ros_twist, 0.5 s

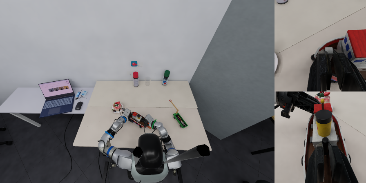R 319 25 119, 51 76 -40, 82 -57 -4, 9. L 384 127 114, 71 -49 -51, -57 -82 -1, 11. Camera -72 47 1008, 63 2 -78, 0 -100 -3

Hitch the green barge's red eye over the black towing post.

right_twist: {linear: {x: -0.002, y: 0.000, z: 0.001}, angular: {x: 0.00, y: 0.01, z: 0.01}}
right_gripper: {position: 0.024}
left_twist: {linear: {x: 0.000, y: 0.000, z: 0.000}, angular: {x: 0.00, y: 0.00, z: 0.00}}
left_gripper: {position: 0.000}
